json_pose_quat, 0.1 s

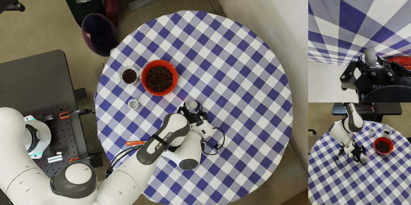R 697 -33 33, 32 59 -74, -88 47 0, 59. Camera 512 -52 1332, 1 6 -100, 97 -25 0
{"arm": {"position": [0.697, -0.033, 0.033], "rotation": [0.309, -0.481, 0.800, 0.183], "gripper": 0.059}}

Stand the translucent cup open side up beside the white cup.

{"arm": {"position": [0.695, -0.033, 0.036], "rotation": [0.308, -0.482, 0.800, 0.184], "gripper": 0.060}}
